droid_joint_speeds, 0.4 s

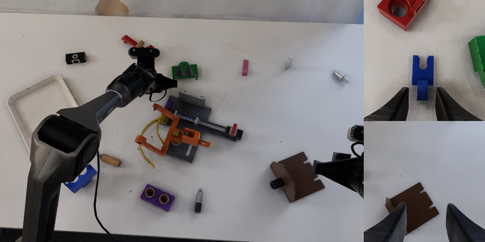R joints -10 48 -46 -1 55 0, 225 -316 249, 61 -8 -79, -11 -99 2, 38. L joints -25 132 -94 19 29 -37, 520 123 25, 49 -1 -87, -2 -100 0, 27. Camera -1 -14 873, 43 4 -90, 6 -100 -2

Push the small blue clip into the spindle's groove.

[0.00, 0.00, 0.00, 0.00, 0.00, 0.00, 0.62, 0.00, 0.01, -0.03, -0.03, 0.03, 0.03, 1.00]
